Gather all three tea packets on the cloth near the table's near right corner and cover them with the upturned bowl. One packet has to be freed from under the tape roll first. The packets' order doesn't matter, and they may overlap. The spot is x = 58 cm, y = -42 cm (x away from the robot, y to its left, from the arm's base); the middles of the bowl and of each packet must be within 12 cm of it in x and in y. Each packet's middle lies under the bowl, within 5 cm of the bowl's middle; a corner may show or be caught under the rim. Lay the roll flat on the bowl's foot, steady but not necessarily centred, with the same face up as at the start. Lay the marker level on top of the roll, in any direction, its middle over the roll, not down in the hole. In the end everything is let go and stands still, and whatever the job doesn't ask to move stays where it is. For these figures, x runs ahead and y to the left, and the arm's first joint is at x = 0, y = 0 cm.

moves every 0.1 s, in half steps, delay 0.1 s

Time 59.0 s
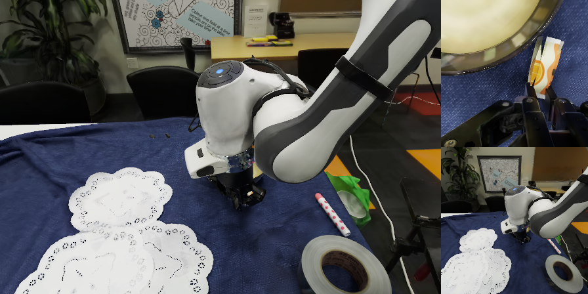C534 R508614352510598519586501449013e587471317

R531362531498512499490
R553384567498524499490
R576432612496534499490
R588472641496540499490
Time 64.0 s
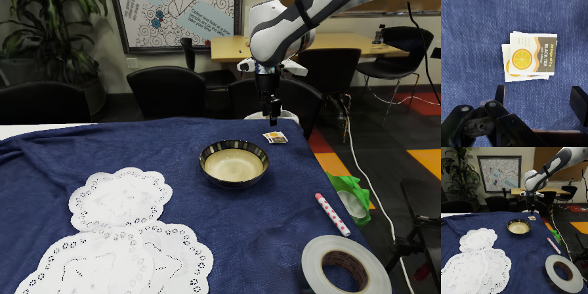C534 R539600434514599500517498402064e598486348

R439484436462556518492
R430496437459558521500
R425504440459560521500
R422508441459560521500
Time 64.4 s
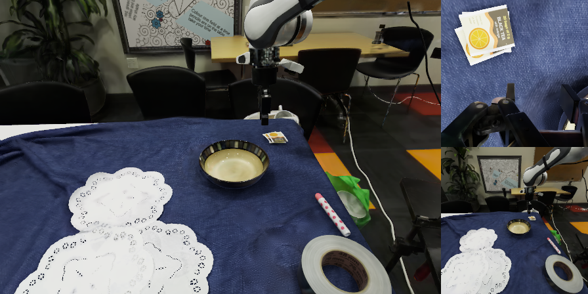C534 R532597424504598481491482402050e599486349

R422506443461558519500
R425502446462554518500
R447498464473538514500
R467494480482522509500
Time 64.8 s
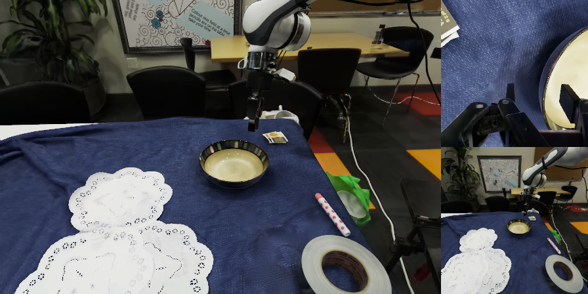C534 R522599415488593465467463413050e600489352

R479492493489510507500
R484490497493506505500
R484490497495504506500
R487492497496502505500
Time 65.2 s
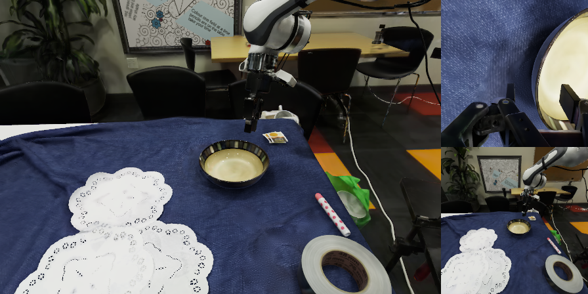C534 R520599414484591463462459417050e600490353

R490494497
R494496501
hold
hold
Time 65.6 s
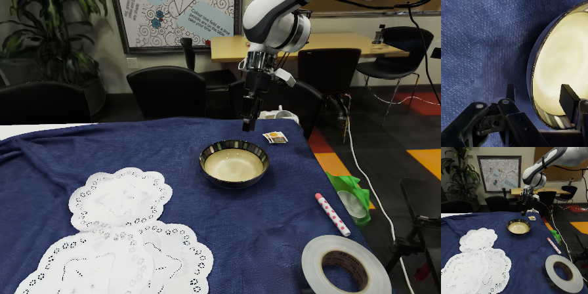C534 R519598414482591461462458418050e600490353

hold
hold
hold
hold
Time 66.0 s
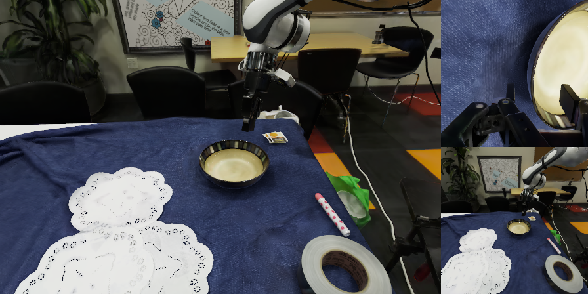C534 R519598414482590461462457418050e600491353

hold
R496518492
R493534484
R489552478
R486566476
R487562479
R488552483
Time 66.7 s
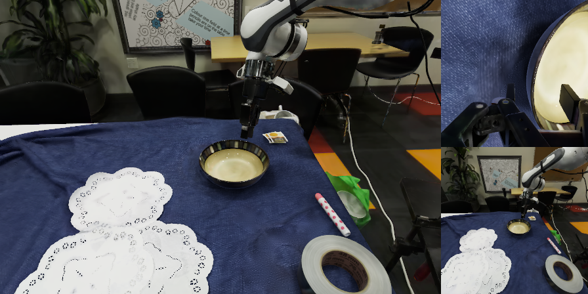C534 R518604411483590459462456419050e599493354

R492540485
R493530489
R498520493
R500512497
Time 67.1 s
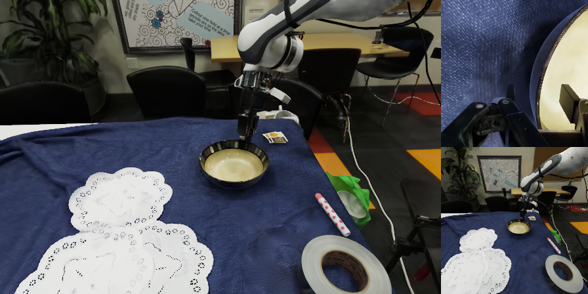C534 R516610408483590459462456419050e598496354

R501508498504500501460
R501506498504500501460
R501506498504500501460
R501506498504500501463
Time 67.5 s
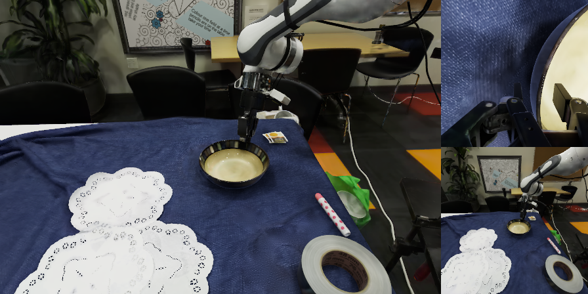C534 R516611408482590459462456419032e597497354

R503504497504498501473
R503500497503498500484
R503496497500498500493
R504496498500500500494
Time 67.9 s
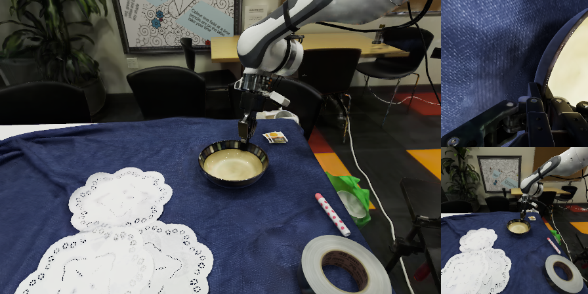C534 R516612408482590461463457418007e597496354

R504496498500500500494
R504496498
R504496498
R504496498
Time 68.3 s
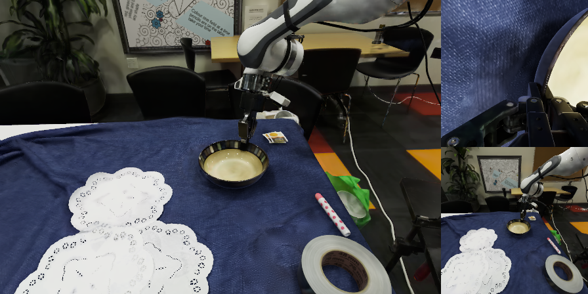C534 R516612408482590461463457418007e597496353

R504496498
R504496498
R501496498
R501496498
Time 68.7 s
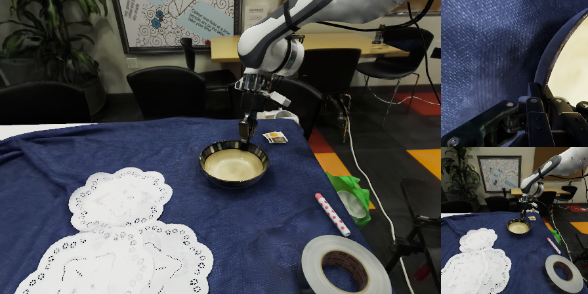C534 R516612408482590461463457418007e597496353

R500496500
R500496500
R500496500
R500496500
R500496500
R500496500
R500496500
R500496500
R498496499
R497496500
R497474500
R497450500
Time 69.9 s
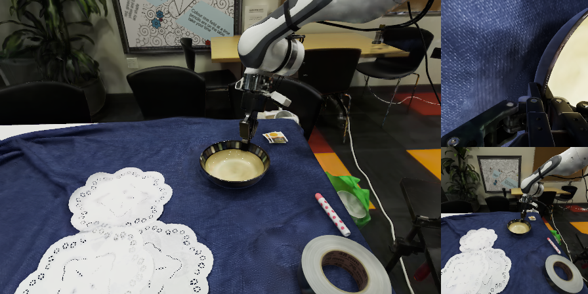C534 R516612408482590461463457418007e597495353

R501420506518500491494
R506400508534500484494
R517392511549502476494
R524392512557502472494
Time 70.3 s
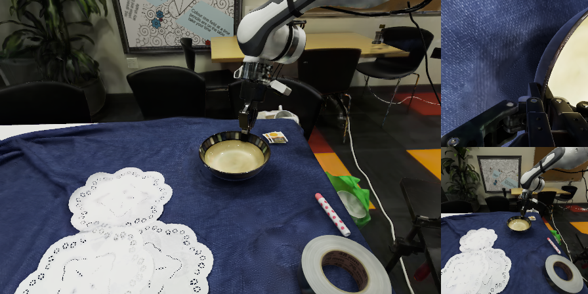C534 R516602410485593467463464414007e597489349

R533398517560504472494
R543406523561504473494
R550416534563504474494
R554420542563502474494
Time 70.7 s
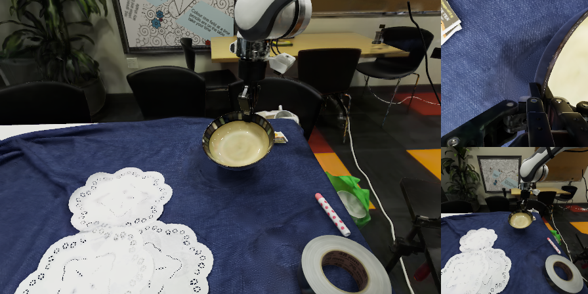C534 R520586413499600495460495409007e597474336

R554424545562502476494
R551424548563500477494
R548424552563498477494
R545424553563496480494
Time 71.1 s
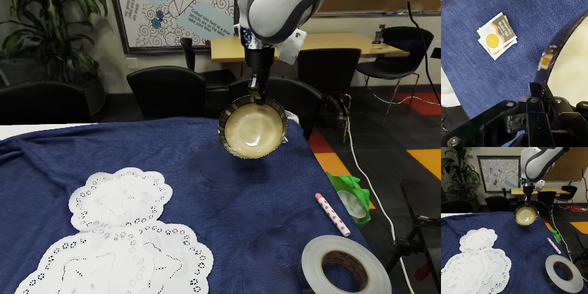C534 R529575419515596523460527412007e598466326

R540426552563496480494
R538428552563494480494
R533432551562492479494
R528436551561492480494
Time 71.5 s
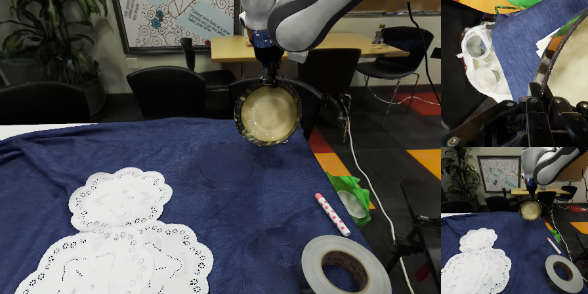C534 R539565427528582549465557425007e598461318

R522442549561490480494
R514448548562490479494
R507458545562488479494
R501466543562488476494
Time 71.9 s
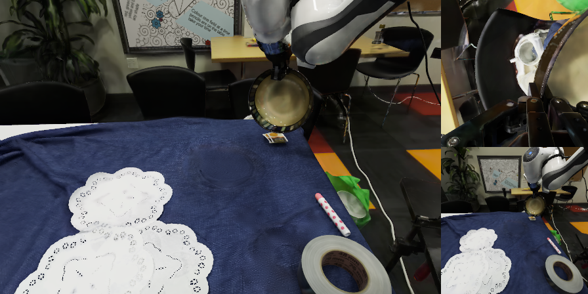C534 R548557434537562569473579444007e597461313

R494476539563490474494
R488482537565490471494
R476490532567488470494
R469498529567488470494
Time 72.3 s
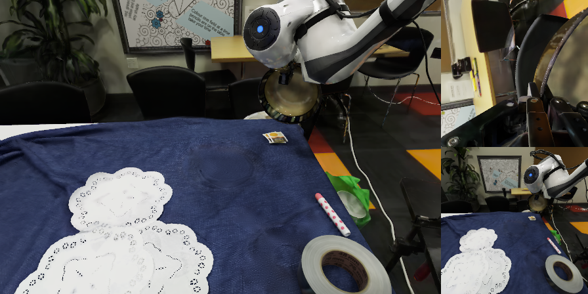C534 R554555437544537582484593467007e591465308

R460512524567486470494
R452520523566486467494
R444534524557484472494
R441544524546484476494
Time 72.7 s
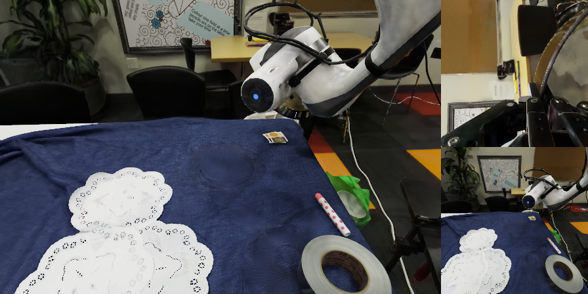C534 R558559438548509587496600492007e580477304

R438558524532484483494
R441566521523484488494
R446564518515486492494
R453560516509488495494
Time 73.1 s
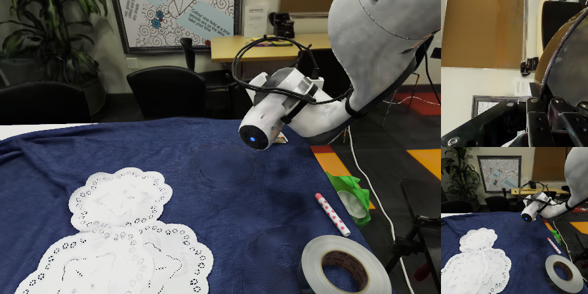C534 R556567439546493589503600506007e572491302

R459550515507490495494
R462544515505492497494
R466544513505492497494
R467544512504494498494
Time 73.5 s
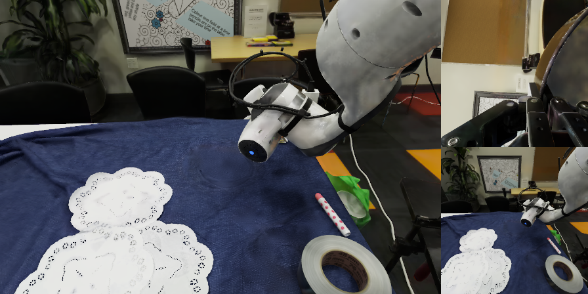C534 R554573439544492589504600507007e569497303

R470538509504494498494
R470530509504494498494
R470522509505494497494
R471518507505494497494
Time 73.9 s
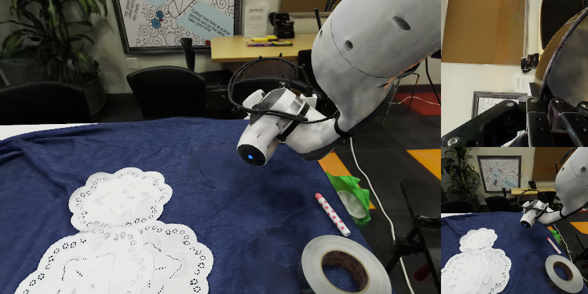C534 R554575440544492589504600507007e569499304

R471518507504492498494
R471520507503492497494
R474518507503494497494
R481510507503494497494
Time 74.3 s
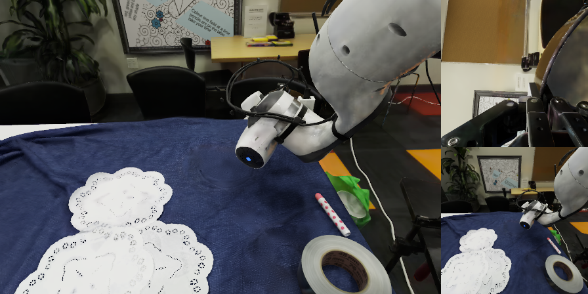C534 R552577440544491590504600508007e568500305

R486508507503494497494
R492506506
R497504503
hold
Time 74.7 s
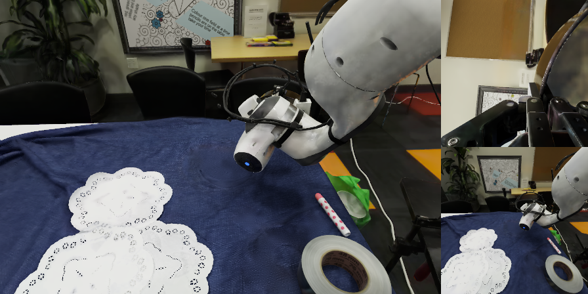C534 R550577441541488590506599511007e568503305

R501504498
R501504498
R501504498
R501504498
R501504498
R501504498
R501504498
R501504498
R499506492492500504514
R496508486488500505506
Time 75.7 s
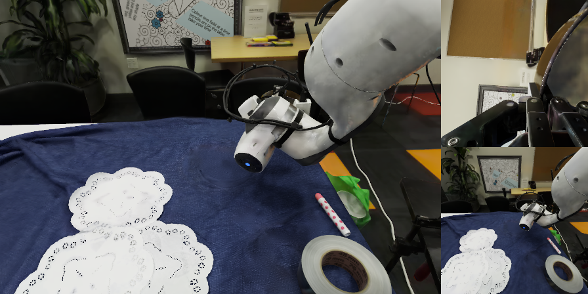C534 R550577441541488590506599511007e568503305

R494514476484500507513
R494516466480502509500
R495518459477504509516
R496522455474504510510
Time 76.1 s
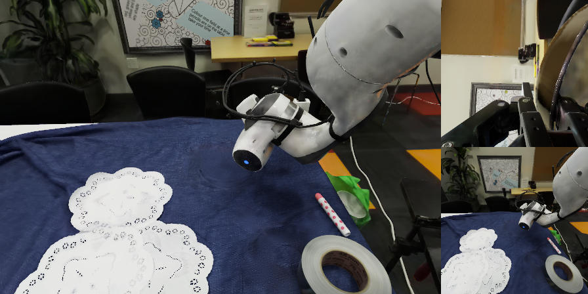C534 R547579439540494592502600505021e569500305

R498526452471506510519
R501532452468506510510
R504536454467506509519
R506540458467508509510
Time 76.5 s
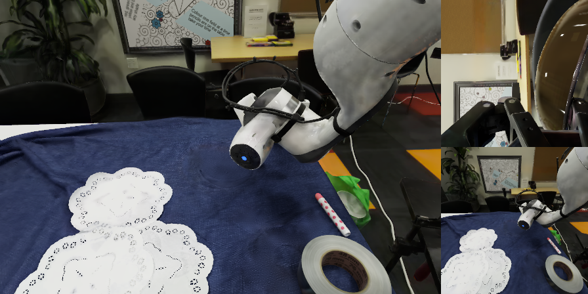C534 R544583434538507592496600495041e570495305

R509544464467508509520
R508546468467508509510
R510550472467506509520
R512552476465506508510
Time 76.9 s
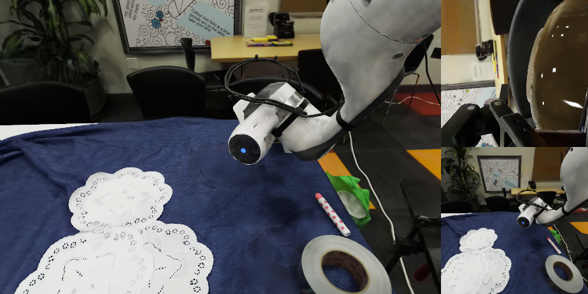C534 R543589430537521590490598482062e572491307

R514554480465506508519
R514554483468506507509
R516556487469506506515
R516556487471506507506
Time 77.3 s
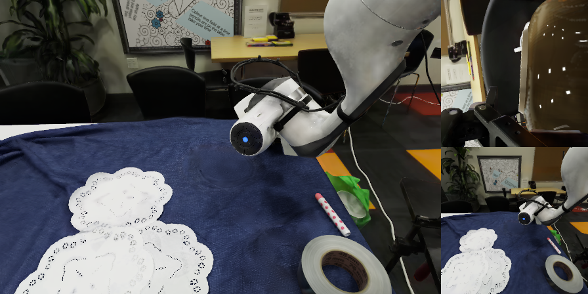C534 R542597429536535587484594468082e574489311

R516556487472506505506
R513554487475506505500
R510546488479504503500
R509538489482504500500
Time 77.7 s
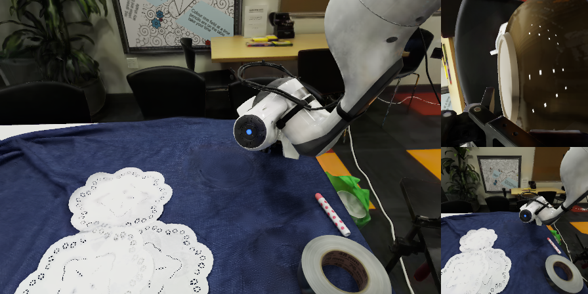C534 R543605428534546582480589458088e575488315

R509530492486504499500
R508524494488504498500
R501516483491504498500
R495512472491504498500
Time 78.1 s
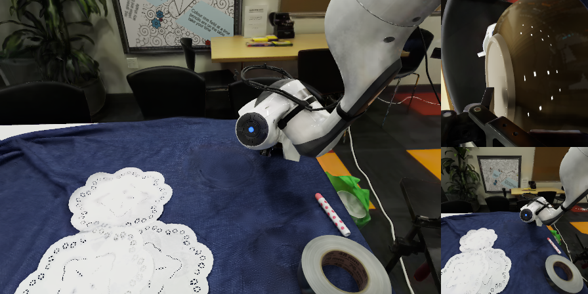C534 R543609427533551579478586454088e576489317

R489510460493504496500
R487506453494504495500
R487500450497504495500
R491496448498504493500
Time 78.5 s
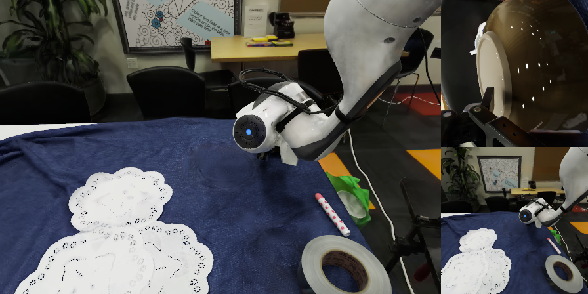C534 R540611423532553578477585452088e576488316

R495488449495506493500
R501482449494506495500
R505452450482506500500
R509428448468506504500
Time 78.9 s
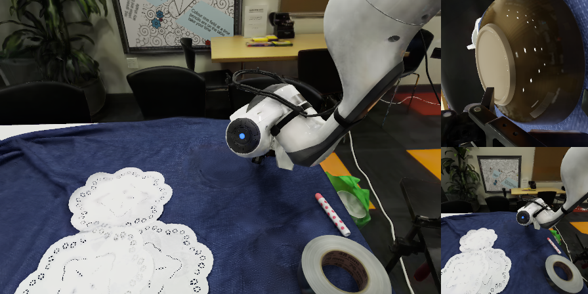C534 R535609418531554578476584452088e576486314

R512412448460506508500
R513408446455504510500
R520440454465502508500
R525476461475502502500
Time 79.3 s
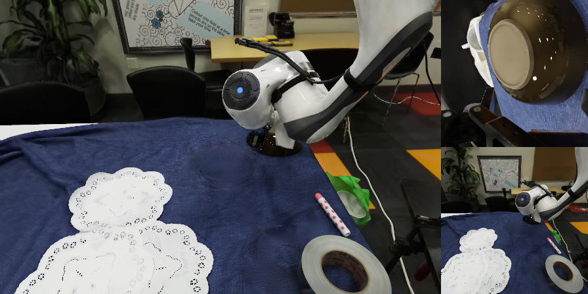C534 R533595414529565570471576441088e584475315

R527508465483502499500
R521528468485502496500
R517534473488502495500
R514530477490502497500
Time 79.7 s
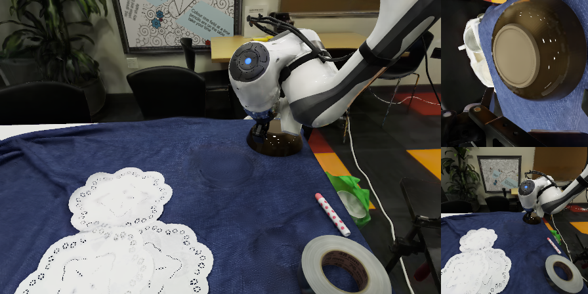C534 R534591412527569567470572437088e589469315

R511522486493502496500
R507512495
R503506500
R499504502
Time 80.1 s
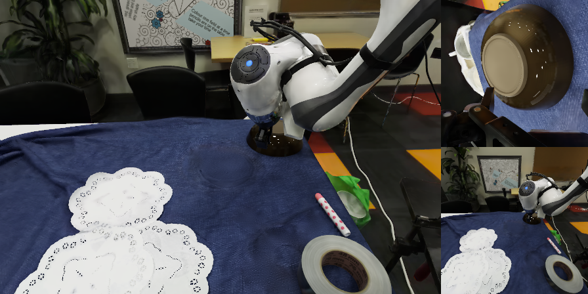C534 R536594409529572563471570435088e589469315

R499502504
R499502504
R496500505
R496498505
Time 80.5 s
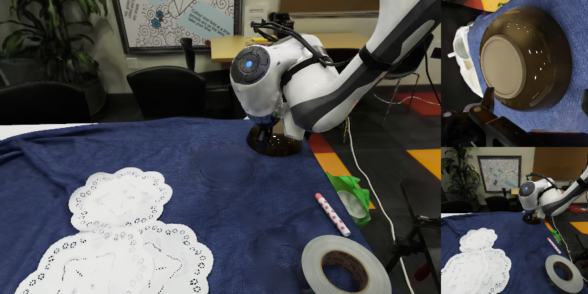C534 R536594409529572563471570434088e589469315

R496498505
R496498505
R497498503
hold
hold
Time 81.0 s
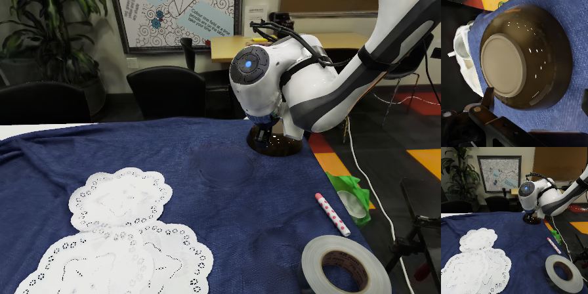C534 R536594409529572563471570435088e589469315

hold
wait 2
R509500474495500503480
R513502446488500505480
R525506398477498509483
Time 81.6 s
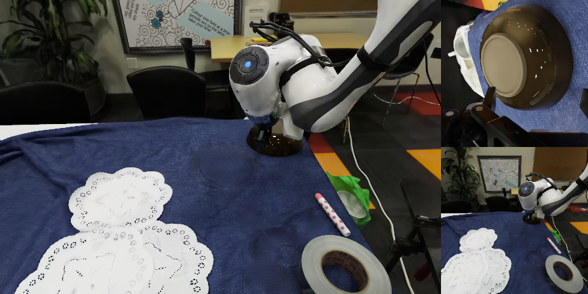C534 R536595409529572563470569434081e589469315

R536506356467496514493
R547500324460494517500
R556494307456494518500
R562490300455494520500
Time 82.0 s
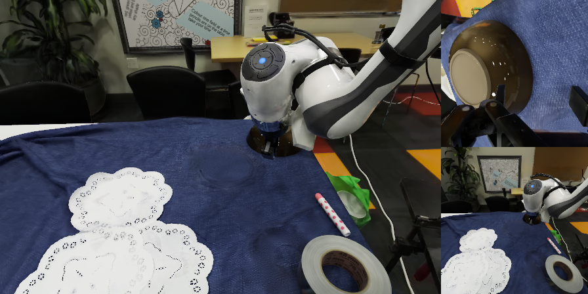C534 R538599393525581553467559426068e594464313

R565488299455492520500
R567488301455492520500
R567490303455492520500
R567490306455492520500
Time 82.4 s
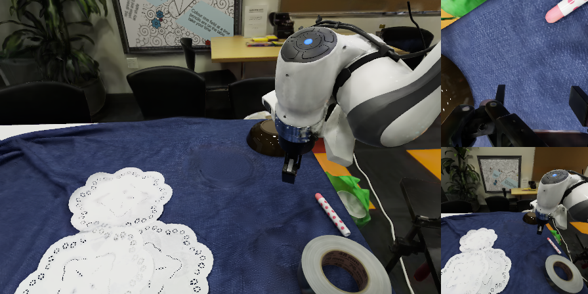C534 R544600366516592535464538415068e605454309

R564490309457494521500
R564490316459494521500
R564488322461492519500
R556498357469492516500
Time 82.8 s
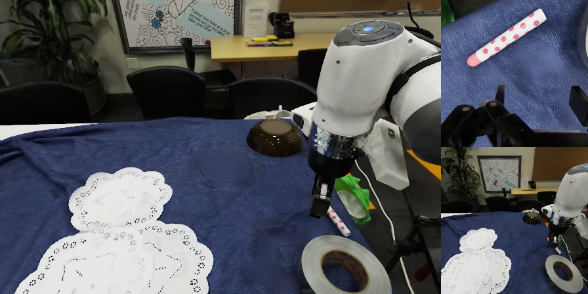C534 R550602339507599513463514408068e615448306

R548508392479494513500
R535506438490496510500
R526502469495496506500
R519496487
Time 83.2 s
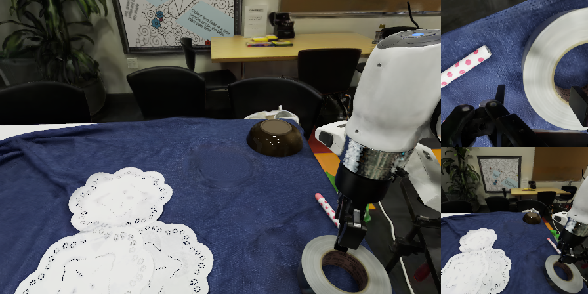C534 R555604323502600501464501407068e619446303

R514492493
R512490495
R511490493
R511490493
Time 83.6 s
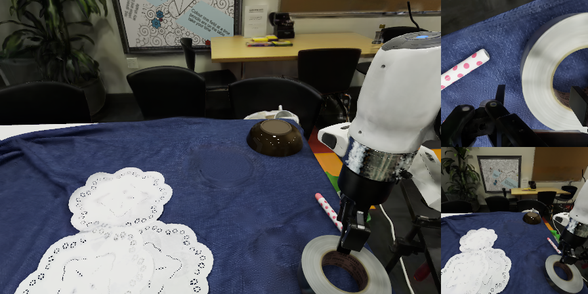C534 R556604323501600500464501407068e619446302

R508490494
R505492497
R501496498
hold
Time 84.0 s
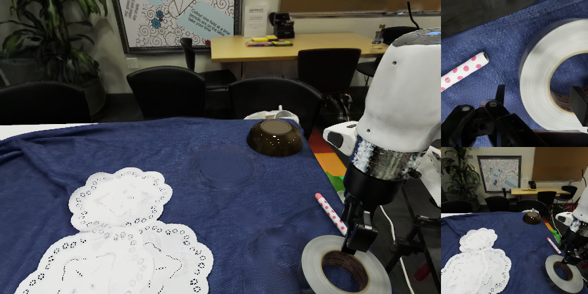C534 R557603322500600500465500406068e621446302

hold
hold
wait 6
R499526502
R499550502
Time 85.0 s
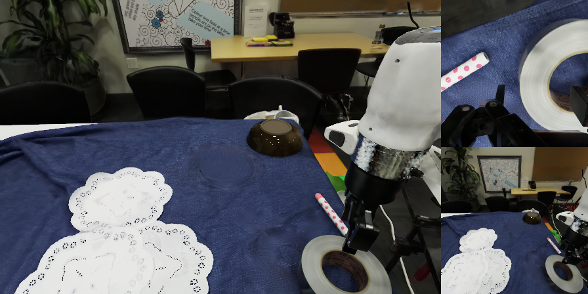C534 R557603322500600500465500406068e621446302

R499566502
R499574502
R496566502
R490556502
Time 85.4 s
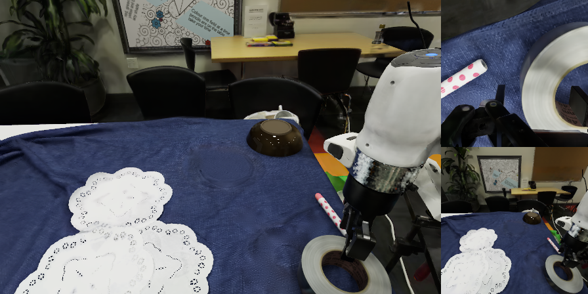C534 R558610322500600500465500406068e614448304

R487538503
R487522503
R490510502500500500460
R492504501500500500460
